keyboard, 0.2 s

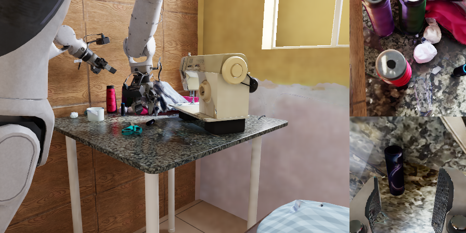R -115 199 1028, 5 100 -2, -95 6 32, 41. L -297 58 1265, 61 59 53, 65 1 -76, 121. Camera 250, 0 20 98, 100 0 0

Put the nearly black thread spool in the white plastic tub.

R> d1
